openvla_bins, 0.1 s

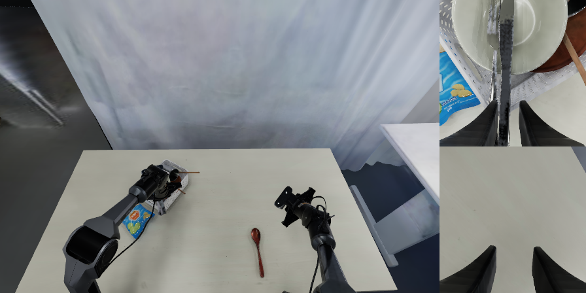R 279 217 857, 1 5 100, 63 -78 3, 30. L -239 203 903, -19 47 86, 90 -26 34, 16. Camera 955, 3 -66 -75

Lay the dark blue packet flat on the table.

128 128 128 128 128 128 77 128 130 132 128 128 128 39
